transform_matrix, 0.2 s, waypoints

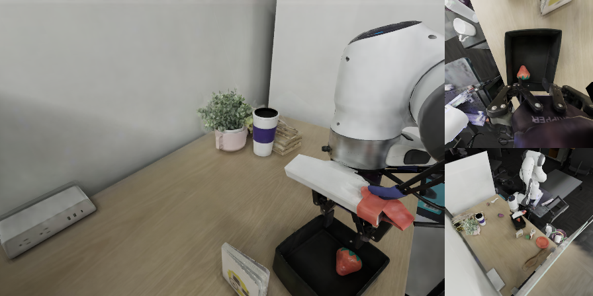R 493 155 93, -13 3 -99, 94 -31 -13, 58. Camera 499 498 458, 55 -64 -54, -77 -63 -3
matrix: 0.307 0.943 -0.127 0.493 0.951 -0.307 0.025 0.155 -0.015 -0.129 -0.992 0.093; gripper: 0.058

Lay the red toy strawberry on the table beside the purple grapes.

matrix: 0.338 0.929 -0.150 0.478 0.941 -0.334 0.053 0.153 -0.001 -0.159 -0.987 0.096
